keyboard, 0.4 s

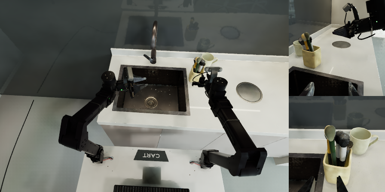R 340 696 548, 3 31 95, 100 -1 -2, 28. L 0 668 484, 98 1 19, 19 -2 -98, 40. Camera 912, 0 86 51, 100 0 0

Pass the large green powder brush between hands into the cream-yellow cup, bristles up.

esc
